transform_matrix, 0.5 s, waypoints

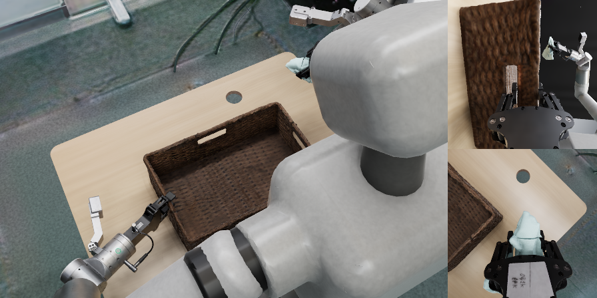R 487 -248 194, 37 37 -85, 72 -69 1, 42. L 337 209 105, 43 -89 -16, 0 -18 98, 33. Camera -159 295 1100, 48 -23 -84, -45 -89 -2
right matrix: 0.587 0.722 0.366 0.487 0.619 -0.692 0.372 -0.248 0.522 0.008 -0.853 0.194; gripper: 0.042
left matrix: 0.903 0.005 0.429 0.337 0.423 -0.178 -0.888 0.209 0.072 0.984 -0.163 0.105; gripper: 0.033

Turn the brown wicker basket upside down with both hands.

right matrix: 0.538 0.786 0.305 0.499 0.687 -0.618 0.381 -0.245 0.488 0.004 -0.873 0.085; gripper: 0.000
left matrix: 0.904 0.004 0.428 0.337 0.422 -0.178 -0.889 0.209 0.073 0.984 -0.162 0.105; gripper: 0.000
